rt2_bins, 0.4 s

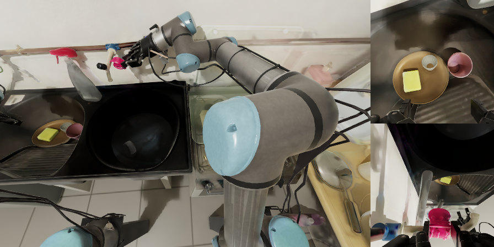R 649 214 305, 0 87 -50, -100 0 0, 35. L 468 730 135, 22 -8 -97, -34 -94 0, 88. Camera 77 -2 745, 50 -5 -86, -5 -100 3

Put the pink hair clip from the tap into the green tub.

0 128 122 128 128 128 128 255 128 128 129 128 128 128 0
